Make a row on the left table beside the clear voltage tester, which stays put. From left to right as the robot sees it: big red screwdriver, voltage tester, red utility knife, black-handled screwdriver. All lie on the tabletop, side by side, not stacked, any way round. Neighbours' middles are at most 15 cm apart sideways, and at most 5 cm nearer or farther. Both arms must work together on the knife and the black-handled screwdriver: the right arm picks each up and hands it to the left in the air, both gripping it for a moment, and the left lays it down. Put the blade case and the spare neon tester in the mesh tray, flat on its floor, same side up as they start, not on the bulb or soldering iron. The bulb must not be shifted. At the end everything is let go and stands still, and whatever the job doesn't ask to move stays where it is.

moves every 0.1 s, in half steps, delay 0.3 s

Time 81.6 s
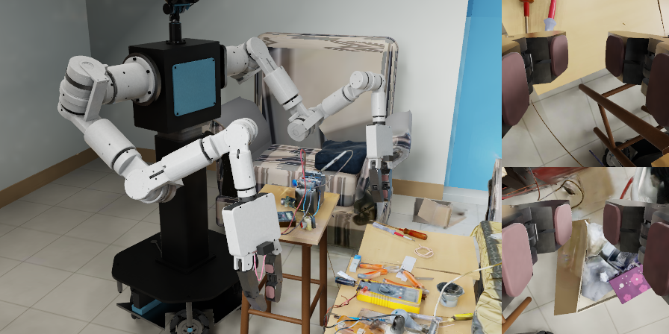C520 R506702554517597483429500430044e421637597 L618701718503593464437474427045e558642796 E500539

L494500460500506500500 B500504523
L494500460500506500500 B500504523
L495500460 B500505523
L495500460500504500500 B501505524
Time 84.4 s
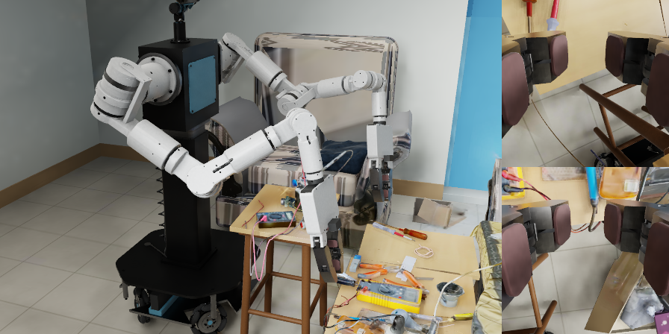C520 R555702588521597488451500413041e461637607 L619701718503593464438474426045e548616801 E500539

L494500460500504500500 B499505523
L495500461500506500500 B499505524
L499498477 B499504518
L499498492 B499503512
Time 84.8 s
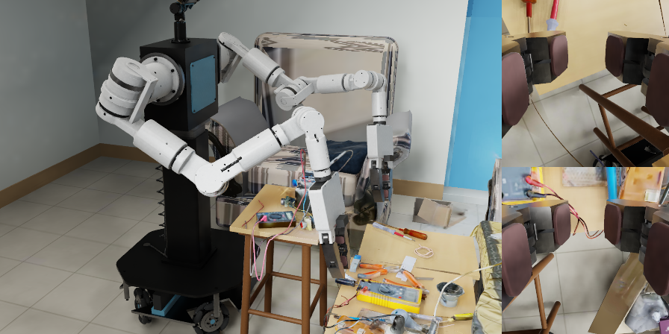C520 R561702594521597489454500411041e466637609 L619701718503593464438474426045e546610801 E500539

B499502508
hold
hold
hold
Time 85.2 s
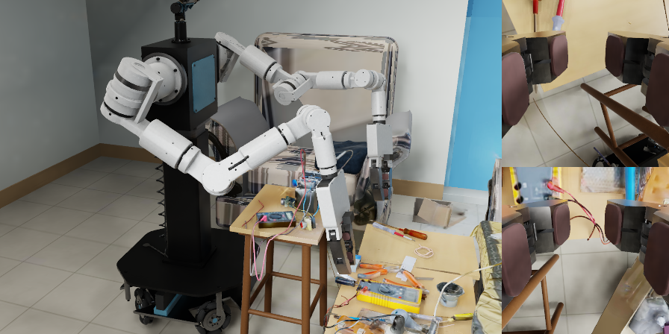C520 R565702598522597490457500410041e470637610 L619701721504593464439474425045e545606801 E500539

hold
hold
hold
hold
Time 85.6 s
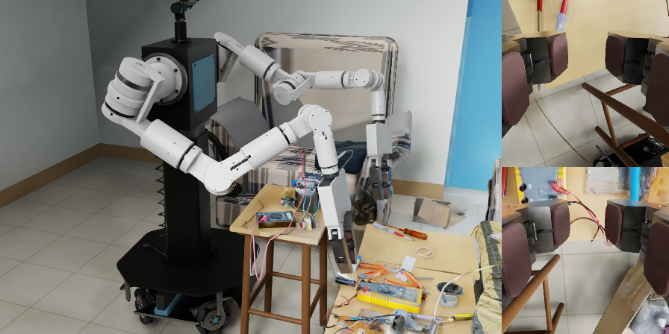C520 R566702599522597490457500410041e471637611 L619701722504593464439474425045e544606802 E500539

hold
hold
hold
hold
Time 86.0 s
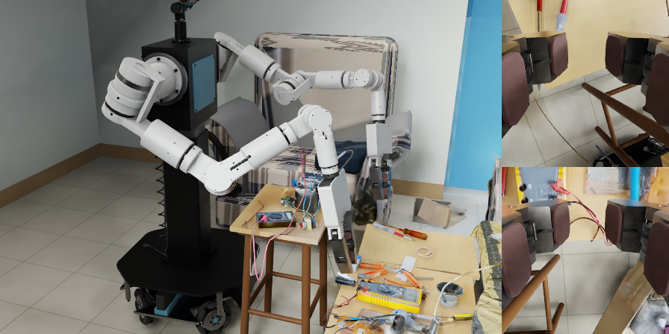C520 R566702599522597490457500410041e471637611 L619701722504593464439474425045e544606802 E500539

hold
hold
hold
hold
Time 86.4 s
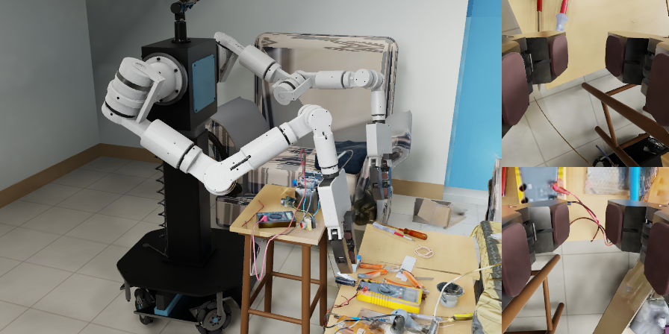C520 R566702599522597490457500410041e471637611 L619701722504593464439474425045e544606802 E500539

hold
hold
hold
hold
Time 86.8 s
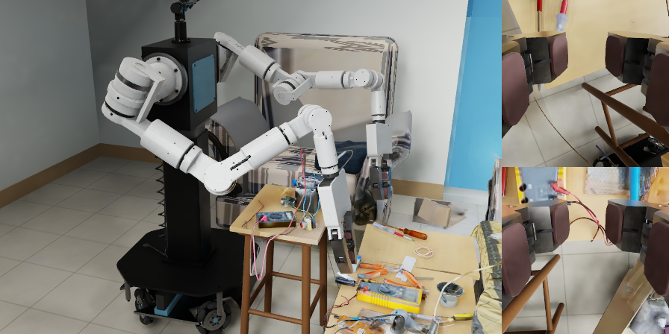C520 R566702599522597490457500410041e471637611 L619701722504593464439474425045e544606802 E500539

hold
hold
hold
hold
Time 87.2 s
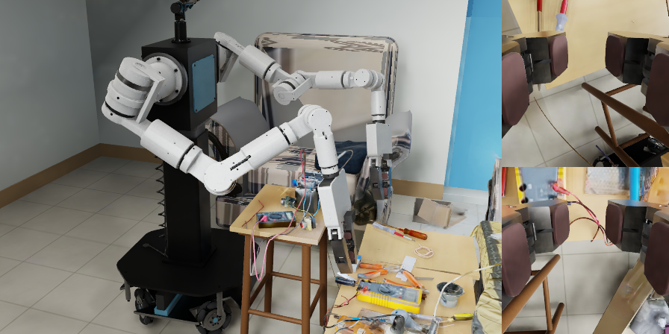C520 R566702599522597490457500410041e471637611 L619701722504593464439474425045e544606802 E500539

hold
hold
hold
hold
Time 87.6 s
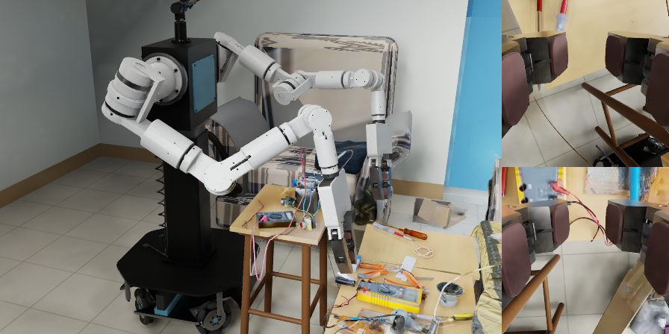C520 R566702599522597490457500410042e471637611 L619701722504593464439474425045e544606802 E500539

hold
hold
hold
hold
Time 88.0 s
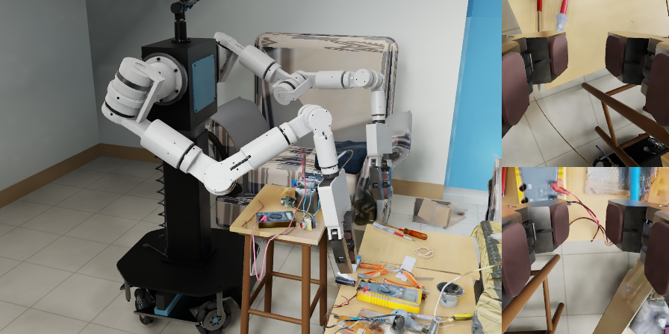C520 R566702599522597490457500410042e471637611 L619701722504593464439474425045e544606802 E500539

hold
hold
hold
hold
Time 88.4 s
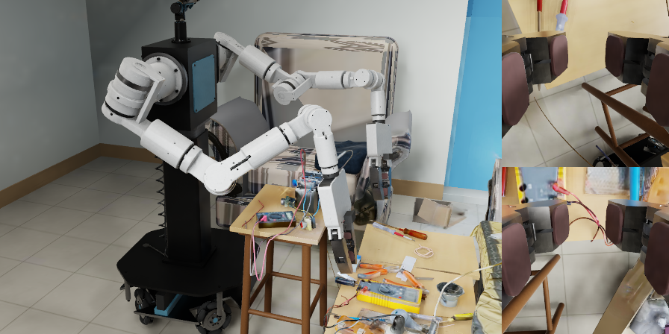C520 R566702599522597490457500410043e471637611 L619701722504593464439474425045e544606802 E500539

hold
hold
hold
hold
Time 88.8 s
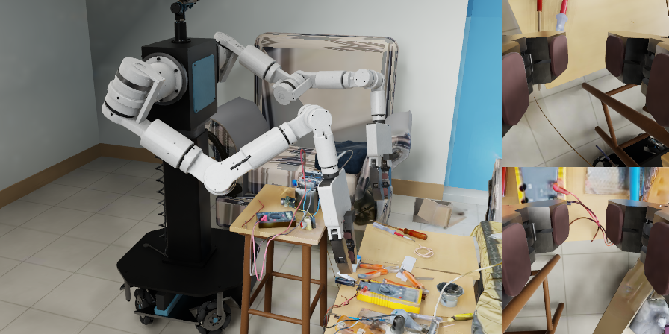C520 R566702599522597490457500410043e471637611 L619701722504593464439474425045e544606802 E500539

hold
hold
hold
hold
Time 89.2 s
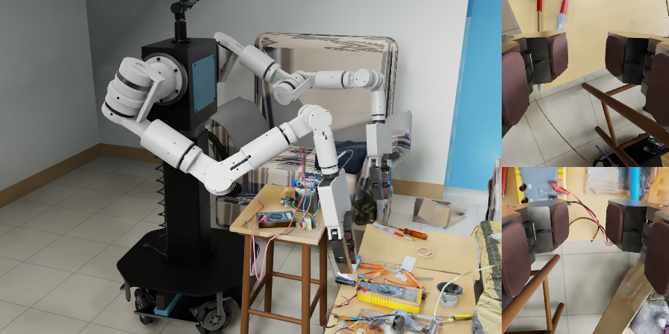C520 R566702599522597490457500410044e471637611 L619701722504593464439474425045e544606802 E500539

hold
hold
hold
hold
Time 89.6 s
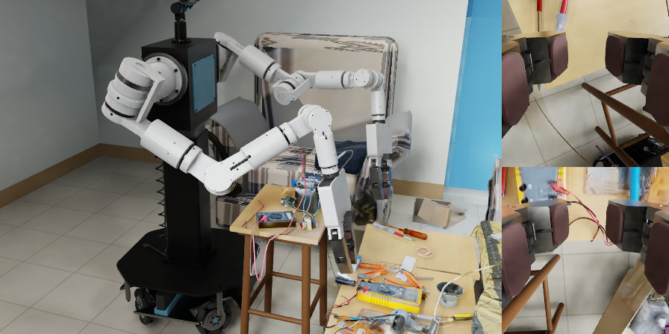C520 R566702599522597490457500410044e471637611 L619701722504593464439474425045e544606802 E500539

hold
hold
R503506524504500505500
R505512546507500508500
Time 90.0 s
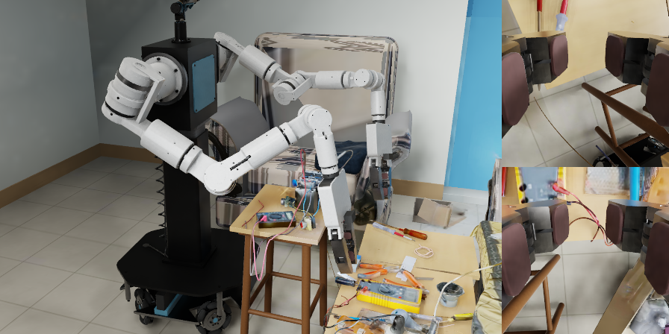C520 R566702599522597490457500410044e472636611 L619701722504593464439474425045e544606802 E500539

R510516570508498512500
R512518582509498516500
R514520590511498516500
R514524592511500516500
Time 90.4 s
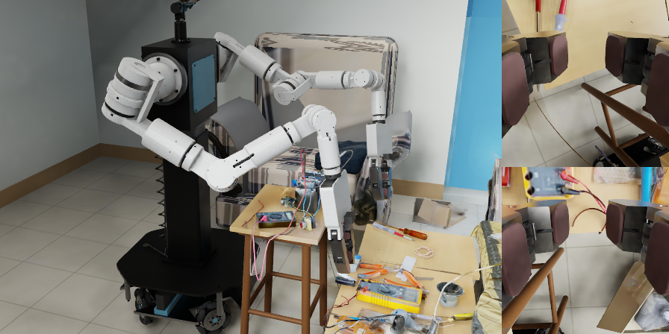C520 R565705607515599494457501410045e475632615 L619701722504593464439474425045e544606802 E500539

R513540559507500510500
R512554526
R504554507
R501546502e502496499
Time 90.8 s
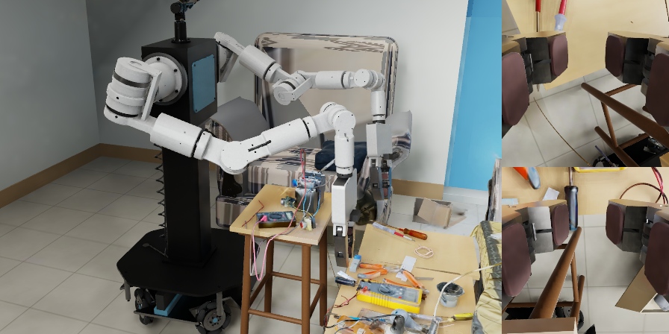C520 R570710625506600501458504409045e483625624 L619701722504593464439474425045e544606802 E500539

R502524499e503492495
R496504495 Le501510504
Le501516502
R502504501e505494503 L502506499
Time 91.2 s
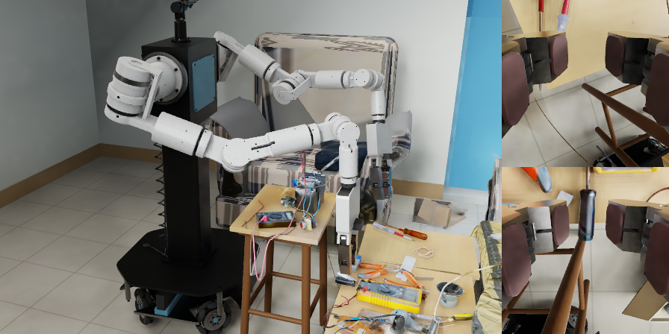C520 R571720627505600501459504409045e484624626 L620700723504593464439474425045e544606803 E500539

Re505486503
R498496501 L498494501e499508502
Le501514502
R504508499e505496503 L502506499
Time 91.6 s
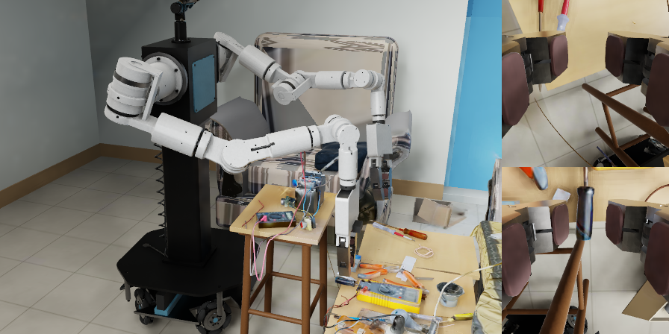C520 R571719626505600501458503409045e484624626 L620701723504593464439474425045e544606803 E500539

R500502500e503488503
R496494501 L498494501e499506502
Le501512502
R504506499e504492501 L502504499
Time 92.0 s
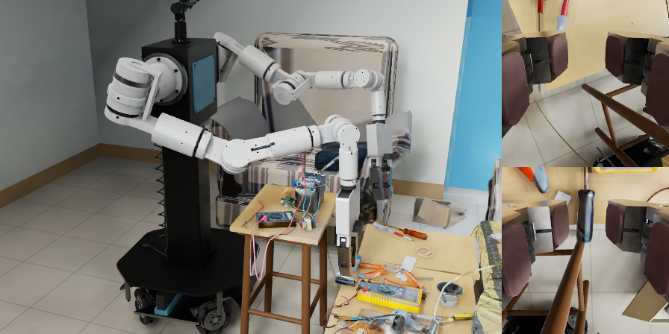C520 R571720625505600501458503409045e484624626 L620700722504593464439474425045e544606803 E500539

Re503484503
R496492499 L499494502e499504502
R501498502 Le499512502
R504506501e504492501 L501506498
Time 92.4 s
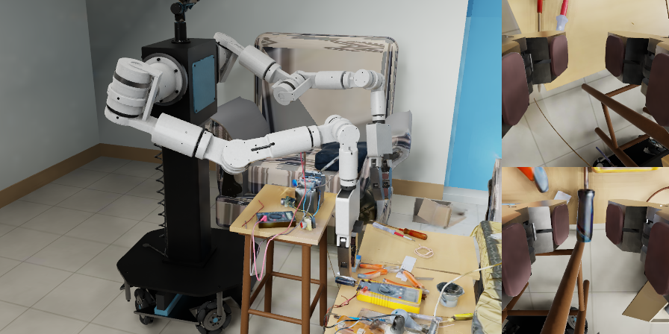C520 R571720625506600501458503409045e484625626 L620700722504593464439474425045e544606803 E500539

Re502486501 L500502500
R498494499 L499494502e499506502
Le499514502
R502506501e505494503 L502506499
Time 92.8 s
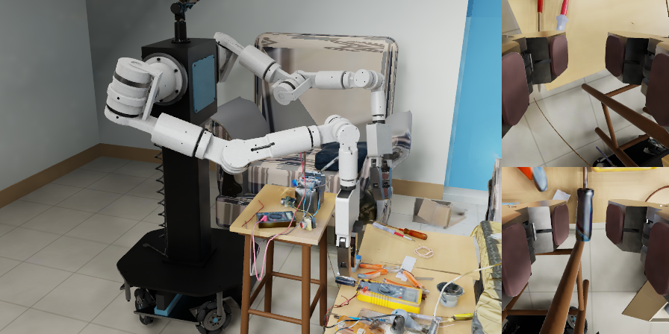C520 R571720626506600501458503409046e484624625 L619700722504593464439474425045e544606803 E500539

Re503486503
R498494499 L498494501e499506502
Le501514502
R502506499e505494503 L502506499
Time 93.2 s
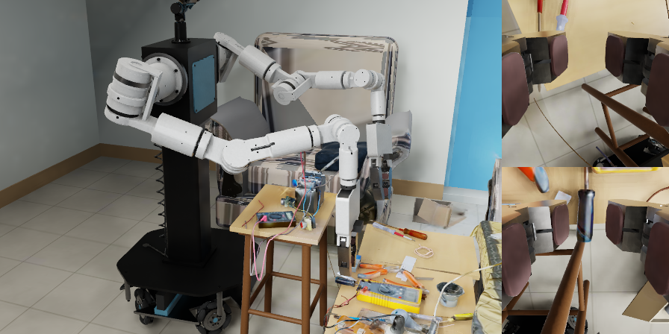C520 R571719626506600501458503409046e484624625 L620700722504593464439474425045e544606803 E500539

Re503486503
R498494501 L498494501e499506502
Le499514502
R502506499e504494501 L499506498
